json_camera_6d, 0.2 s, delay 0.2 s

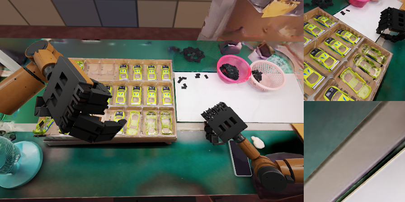R 299 101 803, -3 10 99, 5 99 -10, 4, tips -96 -85 137, -82 -93 135, -49 -95 128, -37 -90 43, -19 -109 34. L -137 61 429, 47 35 81, 86 3 -51, 67, tips -95 70 152, -115 139 154, -91 159 152, -37 90 43, -19 109 34. Camera 776, 3 -41 -91
{"right": {"position": [0.299, 0.101, 0.803], "rotation": [0.998, -0.042, 0.037, 0.046, 0.994, -0.097], "gripper": 0.004, "thumb": [-0.096, -0.085, 0.137], "index": [-0.082, -0.093, 0.135], "middle": [-0.049, -0.095, 0.128], "ring": [-0.037, -0.090, 0.043], "little": [-0.019, -0.109, 0.034]}, "left": {"position": [-0.137, 0.061, 0.429], "rotation": [0.201, -0.937, 0.285, 0.860, 0.030, -0.509], "gripper": 0.067, "thumb": [-0.095, 0.070, 0.152], "index": [-0.115, 0.139, 0.154], "middle": [-0.091, 0.159, 0.152], "ring": [-0.037, 0.090, 0.043], "little": [-0.019, 0.109, 0.034]}}

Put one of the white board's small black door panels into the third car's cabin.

{"right": {"position": [0.295, 0.085, 0.777], "rotation": [0.999, -0.041, 0.036, 0.045, 0.994, -0.097], "gripper": 0.003, "thumb": [-0.097, -0.085, 0.137], "index": [-0.082, -0.093, 0.135], "middle": [-0.050, -0.096, 0.128], "ring": [-0.037, -0.090, 0.043], "little": [-0.019, -0.109, 0.035]}, "left": {"position": [-0.137, 0.061, 0.429], "rotation": [0.201, -0.937, 0.286, 0.861, 0.029, -0.509], "gripper": 0.066, "thumb": [-0.095, 0.071, 0.152], "index": [-0.115, 0.140, 0.154], "middle": [-0.091, 0.159, 0.152], "ring": [-0.037, 0.091, 0.043], "little": [-0.019, 0.109, 0.034]}}
